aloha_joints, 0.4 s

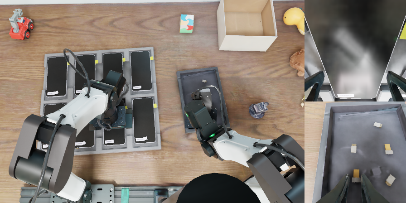R joints 34 89 22 17 21 24, 296 -130 21, 70 2 -71, 4 -100 1, 19. L joints -20 99 53 -50 3 -22, 230 163 21, -12 0 -99, 6 -100 -1, 92. Camera 18 15 885, 33 1 -94, 0 -100 -2
[-0.352, 1.725, 0.920, -0.881, 0.044, -0.387, 0.99, 0.591, 1.550, 0.384, 0.292, 0.371, 0.412, 0.21]

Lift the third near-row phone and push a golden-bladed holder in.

[-0.352, 1.726, 0.920, -0.881, 0.044, -0.387, 1.00, 0.594, 1.550, 0.377, 0.295, 0.377, 0.421, 0.22]
